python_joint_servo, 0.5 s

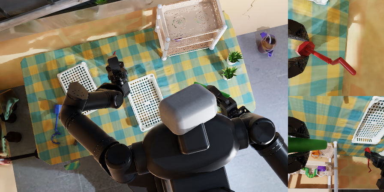R joints 71 -26 -8 -139 72 -7 7, 214 -206 195, 77 33 -55, 54 14 83, 30. L joints 111 145 47 -92 116 -31 46, 475 188 33, 64 5 -76, 8 -100 0, 33. Camera 19 146 1798, 15 -4 -99, -24 -97 0
right.servo_j([1.241, -0.445, -0.147, -2.419, 1.261, -0.126, 0.115])
right.gripper.move(0.030)
left.servo_j([1.937, 2.537, 0.816, -1.599, 2.019, -0.540, 0.795])
left.gripper.move(0.033)

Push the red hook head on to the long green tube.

right.gripper.move(0.000)
left.servo_j([1.906, 2.512, 0.814, -1.650, 2.010, -0.532, 0.819])
left.gripper.move(0.000)
